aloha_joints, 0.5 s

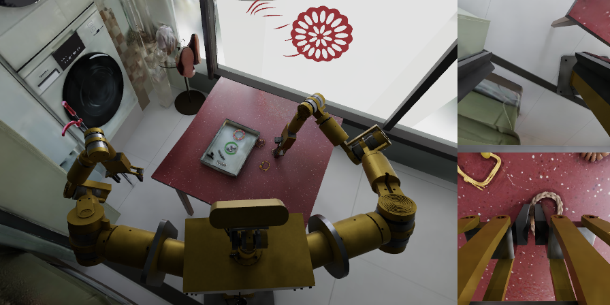R joints -32 63 51 -70 55 103 -41, 494 -228 16, 2 15 -99, 99 -14 0, 6. L joints 35 49 -63 -113 -77 135 -69, 346 485 91, -2 -1 -100, 1 -100 1, 91. Camera -160 41 1217, 49 -1 -87, -4 -100 -1
[0.603, 0.863, -1.104, -1.973, -1.346, 2.363, -1.203, 1.00, -0.551, 1.105, 0.888, -1.224, 0.957, 1.806, -0.724, 0.07]

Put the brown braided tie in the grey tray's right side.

[0.603, 0.863, -1.104, -1.973, -1.346, 2.363, -1.203, 1.00, -0.529, 1.102, 0.895, -1.238, 0.967, 1.839, -0.714, 0.02]
